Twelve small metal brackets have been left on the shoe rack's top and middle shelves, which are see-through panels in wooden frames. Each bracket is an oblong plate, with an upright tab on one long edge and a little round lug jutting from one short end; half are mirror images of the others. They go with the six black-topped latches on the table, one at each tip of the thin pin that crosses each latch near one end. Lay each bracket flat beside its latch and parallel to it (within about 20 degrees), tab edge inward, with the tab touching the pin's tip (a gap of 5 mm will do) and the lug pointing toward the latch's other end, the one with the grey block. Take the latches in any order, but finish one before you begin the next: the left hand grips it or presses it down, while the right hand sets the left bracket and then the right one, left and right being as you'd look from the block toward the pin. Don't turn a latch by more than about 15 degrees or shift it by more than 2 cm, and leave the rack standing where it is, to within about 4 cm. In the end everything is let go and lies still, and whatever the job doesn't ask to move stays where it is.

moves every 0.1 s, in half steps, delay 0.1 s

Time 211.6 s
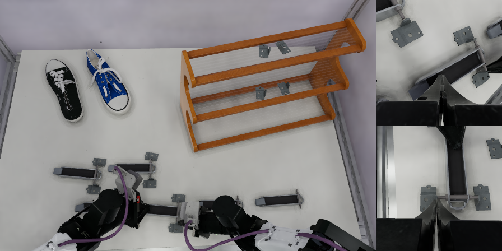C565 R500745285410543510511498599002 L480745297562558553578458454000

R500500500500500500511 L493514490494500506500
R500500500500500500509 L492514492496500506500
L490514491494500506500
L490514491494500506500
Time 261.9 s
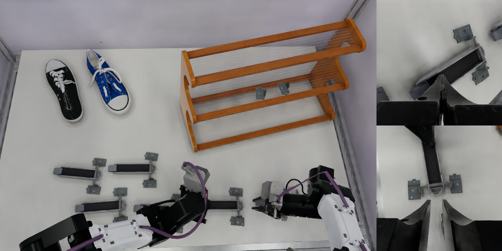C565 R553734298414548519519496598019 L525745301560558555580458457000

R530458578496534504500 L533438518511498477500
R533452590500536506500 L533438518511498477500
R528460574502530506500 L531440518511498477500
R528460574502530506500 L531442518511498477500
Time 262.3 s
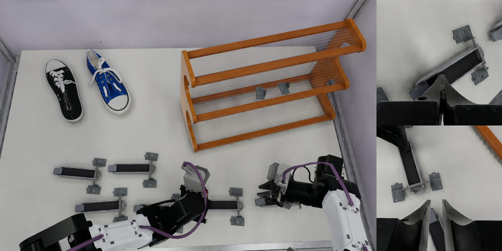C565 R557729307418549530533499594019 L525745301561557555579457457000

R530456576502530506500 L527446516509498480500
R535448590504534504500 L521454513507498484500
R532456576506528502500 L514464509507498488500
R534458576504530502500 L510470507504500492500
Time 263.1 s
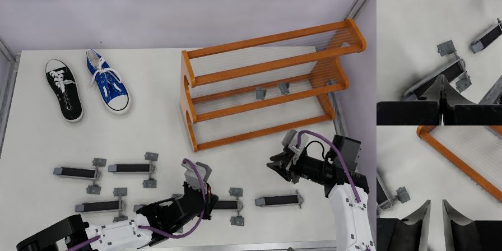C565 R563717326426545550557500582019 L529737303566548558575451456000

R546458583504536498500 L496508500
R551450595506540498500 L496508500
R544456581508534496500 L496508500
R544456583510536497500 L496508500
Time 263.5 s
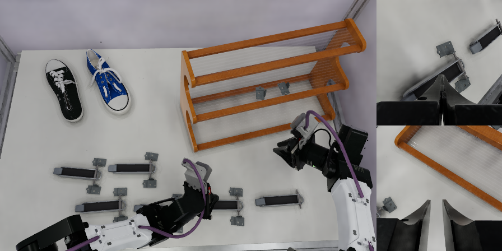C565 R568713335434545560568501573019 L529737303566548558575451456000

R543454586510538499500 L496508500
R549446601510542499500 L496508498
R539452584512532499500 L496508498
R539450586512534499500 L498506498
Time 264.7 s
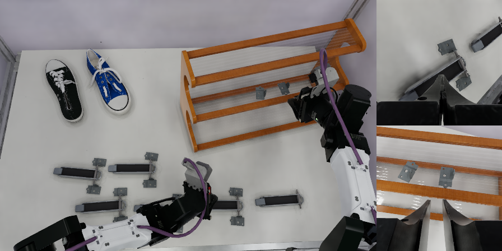C565 R579701368465540585593503537019 L529736303565550557576452456000

R515472589516524499500 L518458501490490503500
R515470561516518497500 L538484502482482507500
R514464541516514497500 L556510499475476511500
R514458531518512495500 L572532498471474514500
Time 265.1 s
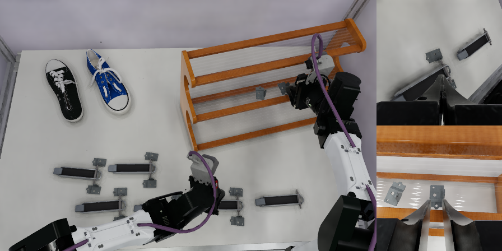C565 R580702377471540587595504530019 L534726304564550559576449460000

R512458529518510495500 L574558496469474518500
R513458527518508495500 L552564495473476519500
R511460527516508495500 L550554497475478515500
R509464523514506495500 L556544499479478511500
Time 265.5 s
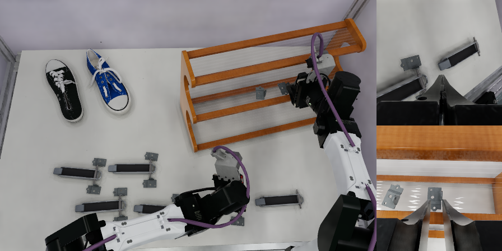C565 R580701378473538588596503528019 L548727304557558558581448472000

R507474518512504497500 L556536501483480509500
R503488510506502498500 L558538499484482507500
R504500504 L548544497485484509500
R502506500 L544542498488484507500
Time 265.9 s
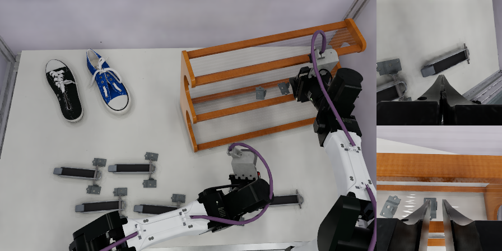C565 R581696381475533591596500526019 L560727305554562557582446482000

R500508498 L522544497490488507500
R500504498 L514546495492490508500
L514546497492490508500
L522542499494490506500
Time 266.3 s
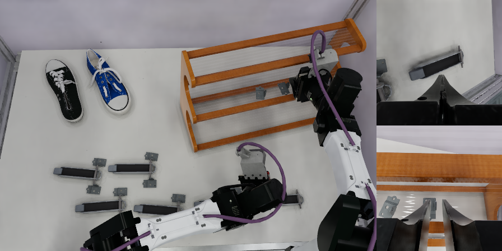C565 R581697381475533591597500526019 L566728305552564557583445487000

L522544497496492506500
L510544495496492508500
L504546496496494508500
L500546498498494506500
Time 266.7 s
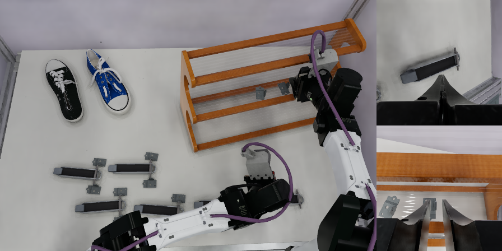C565 R581697381475533591597500526019 L569729305551565557582444490000

L500550500498494506500
L500554500498494506500
L500554500500496506500
L500550500500496506500
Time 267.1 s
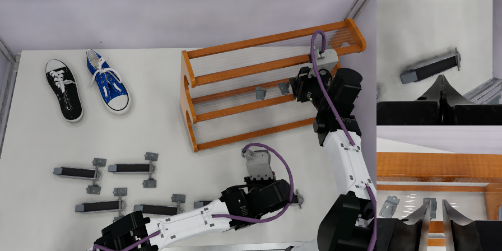C565 R581697381475533591597500526019 L570731305550566556583445491000

L500542500500496504500
L500538500
L500540500500496504500
L500540500500496504500
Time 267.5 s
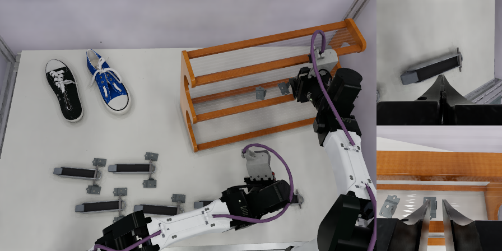C565 R581697381475534591597500526019 L570732305550566556583445491000

L498538498500496506500
L496530498
L496516498
L496504500
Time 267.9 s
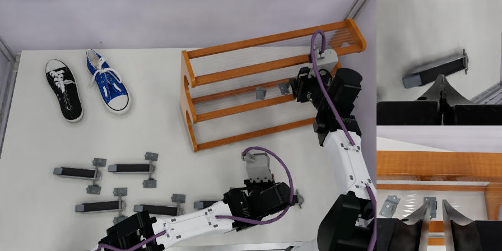C565 R581697381475534591596500526019 L570737305548567557584446492000

L496498502
hold
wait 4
R499514510504500500500 L502514498500500498500
R497528520 L506528498500500496500
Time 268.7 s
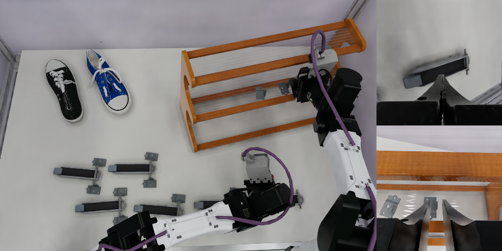C565 R581697381475534591596500527019 L570737305547567557584447493000

R497528520506500498500 L508526498
R497538514502502500500 L512524501502500494500
R496536504 L514524501
R496536500 L510530501500500496500
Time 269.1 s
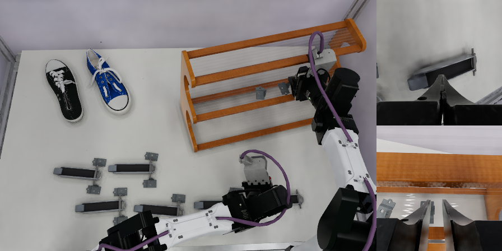C565 R582699384475532591596499527019 L569741305547567557584447493000

R494540498498500500500 L506532498
R494540498 L506528498500500500500
R494538496494502502500 L506522498
R494534496 L506518496500500500500
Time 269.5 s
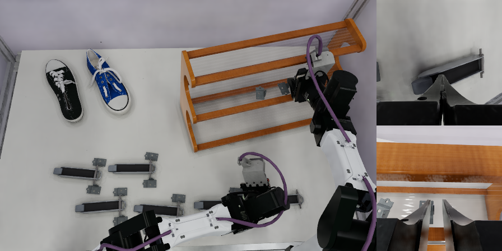C565 R582701384475531592596499527019 L569745305546568557585448493000

R494532496 L502518496500502502500
R494534494 L500520494498502504500
R494534494 L500520494
R494534494 L500520494
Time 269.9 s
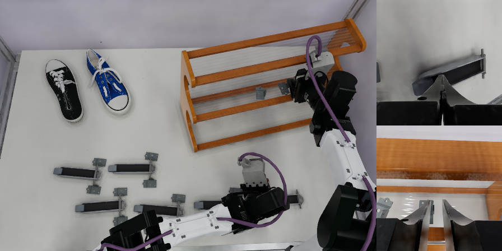C565 R582702384475532592596499527019 L569746305546568557585448493000

R494528496 L500520494
R494528496 L500520494
R494528496 L500520494
R494528496 L500518494
R496524498 L498518496
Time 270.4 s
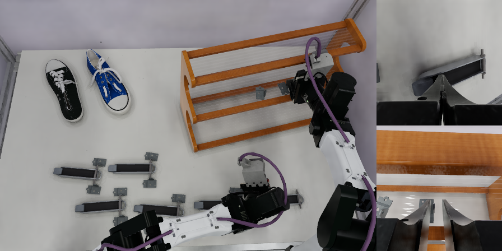C565 R581703383475532591596499527019 L569746305546568557585447493000

R496514500 L498518494
L496518494
L494518494
R502496500 L492518494
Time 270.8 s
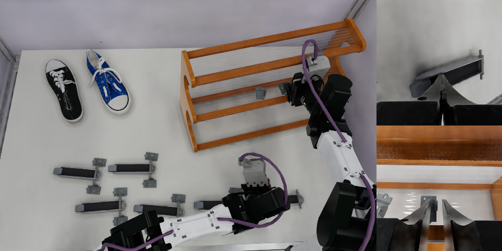C565 R581706383475534591597500526019 L570746305547567558584447493000

L492518494
L492518494
L492516494
R500498498500498500481 L492516494
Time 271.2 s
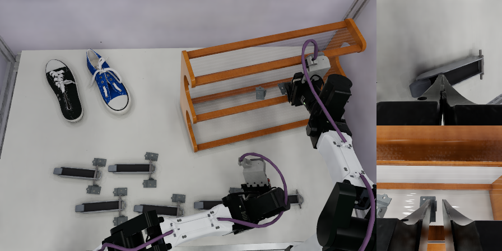C565 R581706383476533591597500526019 L570746305547567558584447493000

R500498498500498500481 L492516494
R500498498500498500488 L492516494
L492516496
L492516496
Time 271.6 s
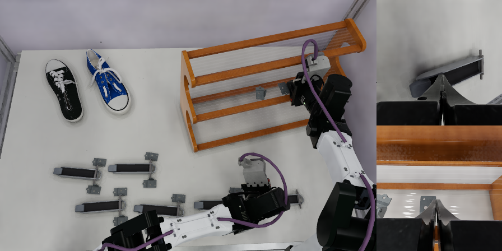C565 R581706383476533591597500526003 L570746305547567558584447493000

L492516494
R500490498 L492516494
R500480498 L492516494
R504466496 L492516496
R506450494500500500498 L492516494
R509432490 L492516494
R507414486 L492516494
R507412482506500498498 L492516496
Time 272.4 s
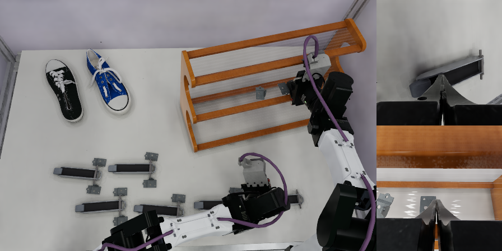C565 R581704382475536590597502526003 L570746305547567558584447493000

R507418480506500498498 L492516494
R507442484 L492516496
R507462490 L492516494
R506472496 L492516496
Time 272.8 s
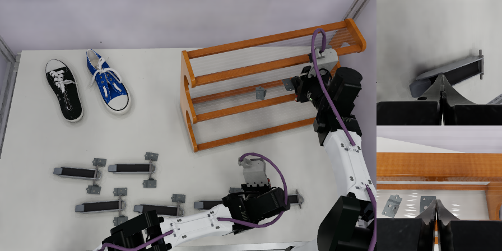C565 R581697380475535590597501526003 L570746305547567558584447493000

R506472498 L492516494
R506468500506500498498 L492516494
R506466500508500498498 L492516496
R506468502508500498498 L492516494
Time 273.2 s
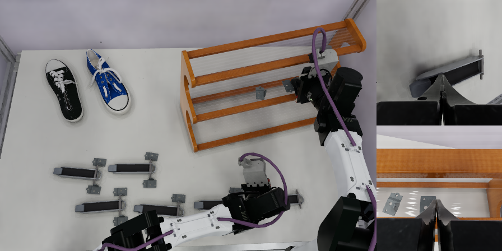C565 R581697380475536590597502526003 L570746305547567558584447493000

R502474500506500498498 L492516494
R500482500 L492516496
R500492500 L492516494
L492516494
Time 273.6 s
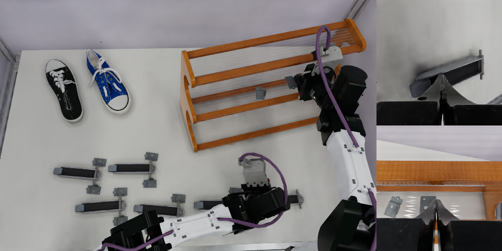C565 R582693380476533591597501526003 L570746305547567558584447493000

R500506500 L492516494
R500506500 L492516494
R500506500 L492516494
R500506500 L492516496
R500504500 L492516496
R500504500 L492516496
R500504500 L492516494
R500504500 L492516494
R500504500 L492516494
R507502484500502500498 L492516494
R516502467502504498498 L492516494
R537508446504514498498 L492516494
R554512431506524498498 L492516496
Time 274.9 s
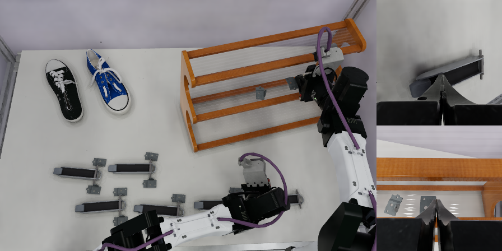C565 R583693378477533591597500525003 L570746305547567558584447493000

R545508448508522498498 L492516496
R550516457508528498498 L492516494
R554528461508532498498 L492516494
R560542457506536500498 L492516496
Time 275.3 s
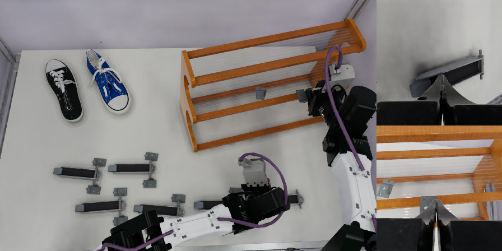C565 R589694368485532594599498516003 L570746305547567558584447493000

R567550456506540502498 L492516496
R568548460510542501498 L492516494
R566554460510544501498 L492516494
R550538473510534501498 L492516494
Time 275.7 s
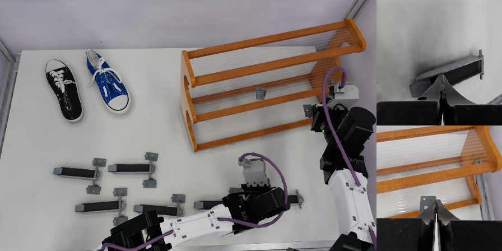C565 R597703360500532595600498501003 L570746305547567558584447493000

R547536475510532501498 L492516494
R548538473510532501498 L492516494
R552556463508536502498 L492516494
R544546468506530502498 L492516496
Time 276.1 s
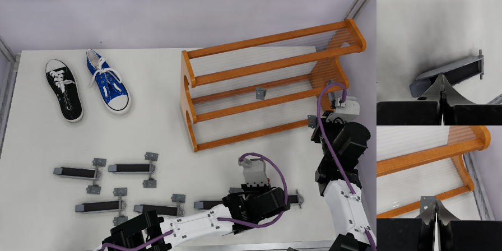C565 R602711356512531594599497489003 L570746305547567558584447493000

R544544468506532502498 L492516494
R544544466506532500498 L492516494
R546562456504536502498 L492516494
R540554462502530502498 L492516496
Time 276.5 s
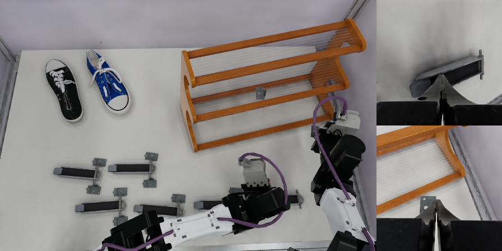C565 R607719350522532592597497477003 L570746305547567558584447493000

R540556462502530504498 L492516494
R540560460502530504498 L492516494
R541568454500532504498 L492516494
R536574456498530504498 L492516496
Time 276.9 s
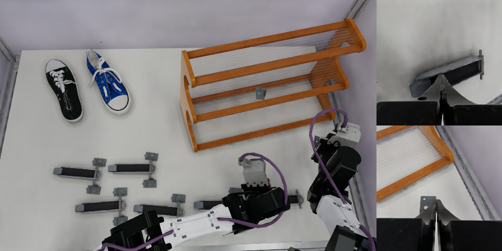C565 R611728344532533589594498467003 L570746305547567558584447493000

R530560466500526502498 L492516496
R525542475504522500498 L492516494
R521534483506518500498 L492516494
R517530487506514500498 L492516494
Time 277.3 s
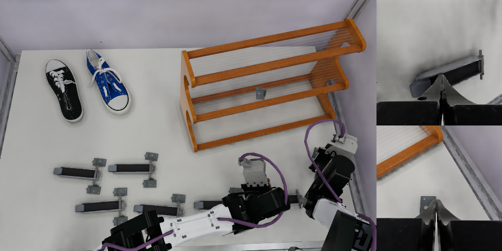C565 R614737340539537585591497459003 L570746305547567558584447493000

R515528491506512500498 L492516494
R511526489506510500498 L492516496
R511522491506510500498 L492516494
R509520490506510500498 L492516494
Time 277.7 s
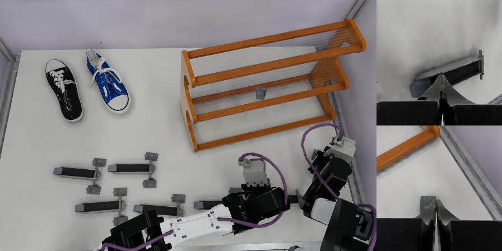C565 R615741340541536584591497458003 L570746305547567558584447493000

R509522490504510502498 L492516494
R509524488504510502498 L492516494
R507520486502508502498 L492516494
R507514486502508502498 L492516494
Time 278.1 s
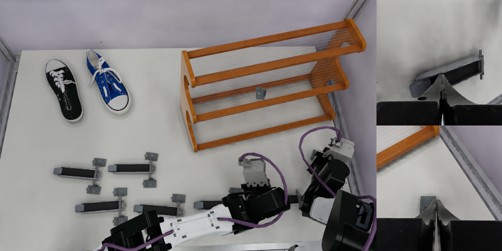C565 R615743340541535584590497457003 L570746305547567558584447493000

R507508486502508502498 L492516494
R505508488502508502498 L492516494
R505510486502508502498 L492516496
R505510486502508502498 L492516494
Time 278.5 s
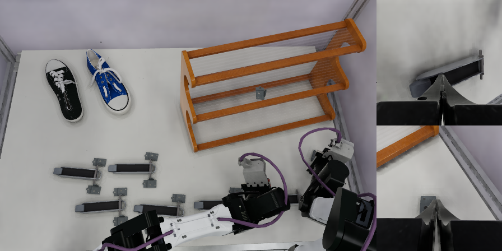C565 R615743340541534584590497457003 L570746305547567558584447493000

R505510488500508502498 L492516494
R504508492 L492516494
R504502496 L492516494
L492516494
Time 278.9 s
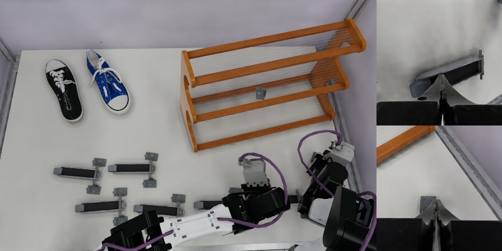C565 R616744339544534583589498454003 L570746305547567558584447493000

L492516496
L492516494
L492516496
L492516496
L492516494
L492516494
L492516494
L492516494
R498502500500498500515 L492516494
R498502500500498500515 L492516494
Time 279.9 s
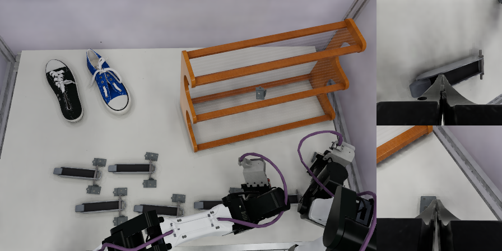C565 R616744338545534583588498453003 L570746305547567558584447493000

R498502500500498500513 L492516494
L492516494
L492516494
L492516496
L492516496
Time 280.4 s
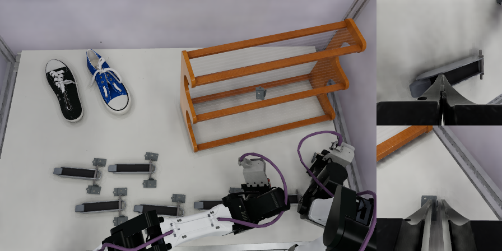C565 R616745338545534583588498453016 L570746305547567558584447493000

R494490494 L492516494
R489484487 L492516494
R485470481 L492516494
R485456479 L492516494
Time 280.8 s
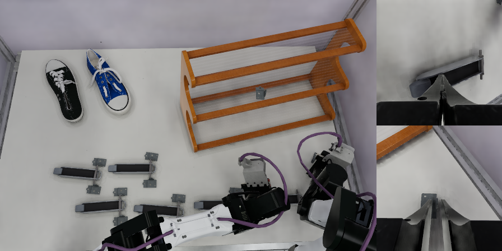C565 R615744337545534583588498453016 L570746305547567558584447493000

R485468477492496502500 L492516494
R483492473480492503500 L492516494
R479518477466482502540 L492516494
R477528483458474500540 L492516494
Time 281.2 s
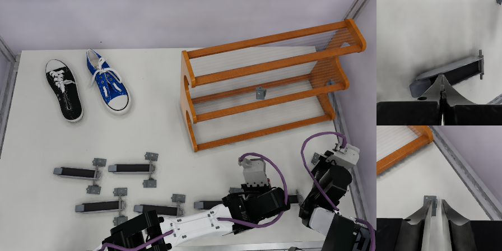C565 R614737335544532584589498454022 L570746305547567558584447493000

R480520499458464494528 L492516496
R483508509460456490500 L492516496
R485506511460452490500 L492516494
R483508509460450490500 L492516494
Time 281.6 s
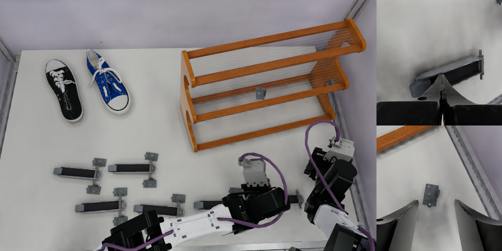C565 R613739334534546582594489468056 L570746305547567558584447493000

R484510505458450490500 L492516494
R482514501456448492500 L492516494
R482518497454448491500 L492516496
R482518493454448491500 L492516494
